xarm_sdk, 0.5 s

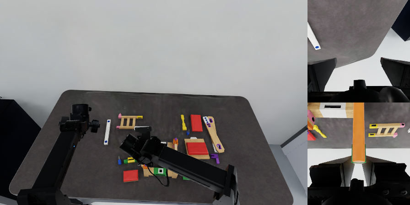R 311 73 211, 74 -1 -67, 1 100 0, 12. L 377 417 198, 51 45 -73, -19 89 42, 86. Camera -55 41 886, 66 1 -75, 4 -100 2
right.set_servo_cartesian([310.6, 73.3, 210.5, -179.8, 47.7, 179.4])
right.set_gripper_position(115)
left.set_servo_cartesian([377.4, 417.5, 198.1, 150.3, 32.9, 175.1])
left.set_gripper_position(835)

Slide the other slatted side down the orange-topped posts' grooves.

right.set_servo_cartesian([311.0, 74.2, 212.9, -179.7, 48.3, 179.4])
right.set_gripper_position(0)
left.set_servo_cartesian([378.3, 418.2, 200.1, 150.2, 33.2, 175.2])
left.set_gripper_position(850)
